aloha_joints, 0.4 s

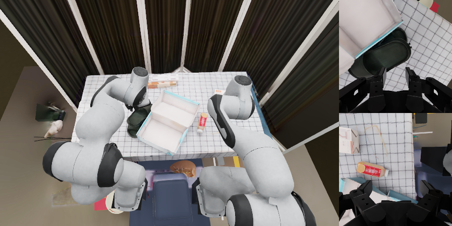R joints 1 -41 -1 -153 0 112 44, 326 -248 300, -2 2 -100, -100 -2 2, 85. L joints -9 -23 2 -148 16 122 87, 393 248 245, -2 22 -98, -52 83 20, 36. Camera -158 24 1177, 50 1 -87, 6 -100 2
[-0.161, -0.396, 0.037, -2.587, 0.278, 2.130, 1.527, 0.43, 0.009, -0.714, -0.012, -2.676, 0.006, 1.947, 0.767, 1.00]

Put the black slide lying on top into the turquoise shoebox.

[-0.192, -0.321, 0.047, -2.578, 0.366, 2.206, 1.746, 0.43, 0.009, -0.714, -0.012, -2.676, 0.006, 1.947, 0.767, 1.00]
